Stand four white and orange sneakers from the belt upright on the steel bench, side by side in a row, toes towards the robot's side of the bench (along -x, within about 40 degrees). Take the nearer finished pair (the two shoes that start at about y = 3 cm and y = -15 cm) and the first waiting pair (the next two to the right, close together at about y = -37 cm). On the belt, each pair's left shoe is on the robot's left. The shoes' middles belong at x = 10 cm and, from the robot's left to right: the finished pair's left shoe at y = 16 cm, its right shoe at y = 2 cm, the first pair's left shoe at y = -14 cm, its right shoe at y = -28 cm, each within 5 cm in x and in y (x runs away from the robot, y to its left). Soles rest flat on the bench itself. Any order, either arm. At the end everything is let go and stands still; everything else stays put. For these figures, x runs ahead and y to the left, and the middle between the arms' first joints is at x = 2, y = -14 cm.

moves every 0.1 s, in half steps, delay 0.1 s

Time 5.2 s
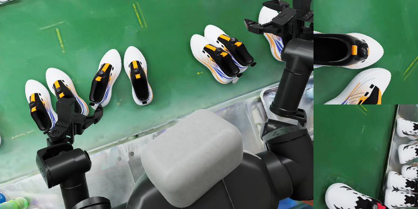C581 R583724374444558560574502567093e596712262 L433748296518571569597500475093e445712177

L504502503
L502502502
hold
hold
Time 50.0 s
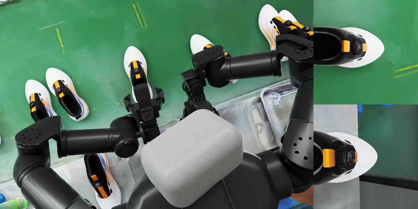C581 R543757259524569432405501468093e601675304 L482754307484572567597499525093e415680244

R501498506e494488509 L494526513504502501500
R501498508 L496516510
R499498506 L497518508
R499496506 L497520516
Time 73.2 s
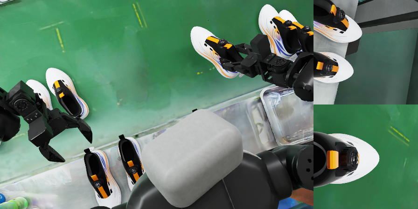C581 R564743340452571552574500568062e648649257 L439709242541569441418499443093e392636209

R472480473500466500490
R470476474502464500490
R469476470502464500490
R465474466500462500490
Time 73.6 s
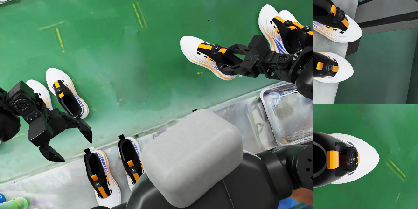C581 R557739334440571537552500585062e648648257 L439709242541569441418499443093e392636209

R462474463500462500490
R460472463500462500490
R456472460500460502490
R456470460502460502490
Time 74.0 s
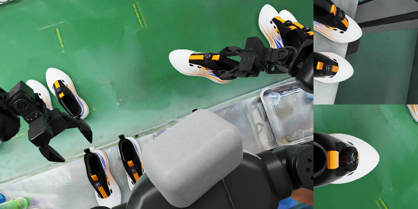C581 R550734325431571518526501596062e647647259 L439709242541569441418499443093e392636209

R456470460502460500490
R457470458500462500490
R453470455500460502490
R453472455502460502490
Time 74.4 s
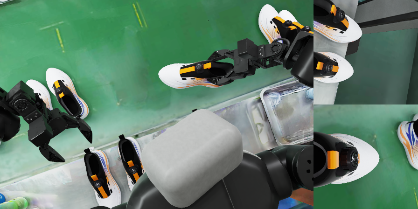C581 R541728316429570497498501600062e646647265 L439709242541569441418499443093e392636209

R455474456502462500490
R457474454500462500490
R454474451500460502490
R456478452500460502490
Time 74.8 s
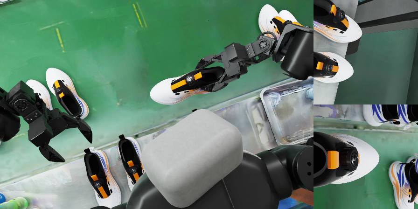C581 R532723306432570477469501595062e642646274 L439709242541569441418499443093e392636209

R460482452500460500490
R460484452500460500490
R460488452500460500490
R462492451500462500490e456514553
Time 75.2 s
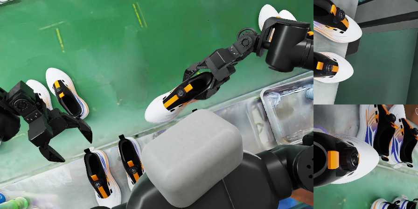C581 R523719295441569458443501582062e635646286 L439709242541569441418499443093e392636209

R464496451500462500490e453520551
R465498447498462502490
R467504447498460500490
R469508448500460500490
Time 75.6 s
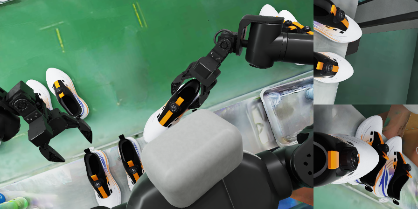C581 R516718285455569443422501563062e624648297 L439709242541569441418499443093e392636209

R472514448500460500490
R476518449498460500490
R480528450498462500490
R483534448498462500490
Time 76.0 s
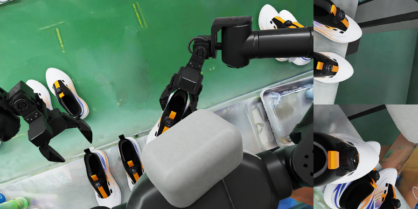C581 R511721274473569433407500537062e610651307 L439709242541569441418499443093e392636209

R489540449498462498490e426544526
R492546452498460498490e426550518
R494548452496462499490
R496550453498462500490
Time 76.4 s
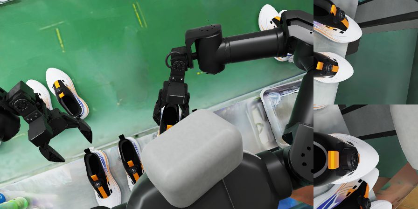C581 R509728266491569428401501513062e597658311 L439709242541569441418499443093e392636209

R502556456498462498490
R504556456498462498490
R505558460498466498490
R507556461498468498490
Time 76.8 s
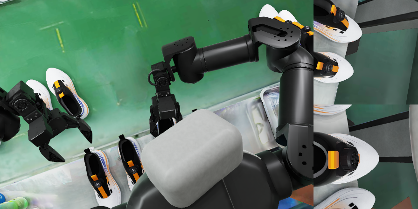C581 R509738257511569429401500485062e581666313 L439709242541569441418499442093e392636209

R508554467499478496490e454548482
R505546472498486498490e471542481
R502530478498492500490
R503524484
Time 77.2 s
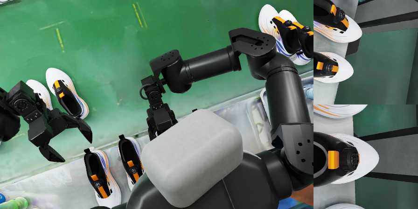C581 R510749250525569432406501467062e571675309 L439709242541569441418499442093e392636209

R504524489
R504522489
R502518488
R501512492
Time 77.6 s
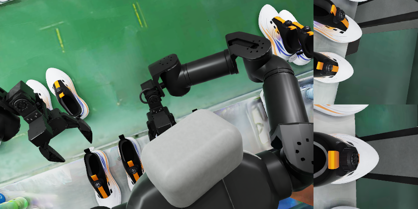C581 R510754248525569432406501466062e570677308 L439709242541569441418499442093e392636209

R501512492
R501512494
R503514492
R501514492
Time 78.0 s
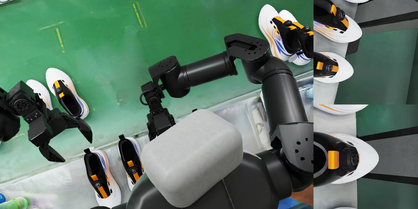C581 R510756248525569432406501466062e569678308 L439709242541569441418499442093e392636209

R501510492
R501504496
R501504496
R501504496e501510494
R501502496
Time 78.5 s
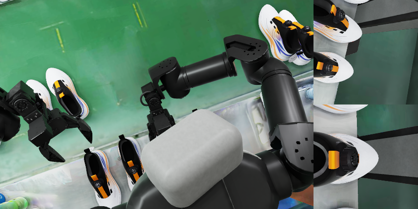C581 R510757247525569432406501466062e569679307 L439709242541569441418499442093e392636209

R501502496
R500504498
R500504498
R503502496
R503502496
R500504498
R500504498
R503504496
R503504496
R500502498498500498532
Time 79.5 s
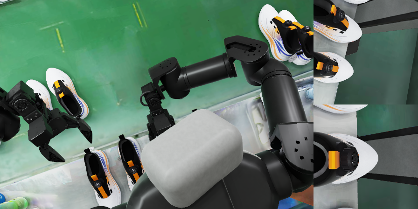C581 R510757247525568432406501466062e569680307 L439709242541569441418499442093e392636209

R500502498498500498532
R502502498500500500528
R502502500500500500512
R499490508
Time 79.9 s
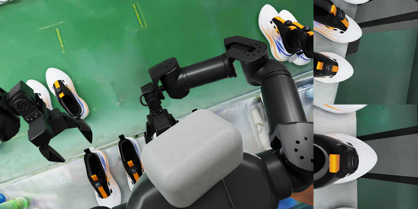C581 R510757247526568431406501466090e569680307 L439709242541569441418499442093e392636209

R495478517
R485450542
R479426559
R473416570
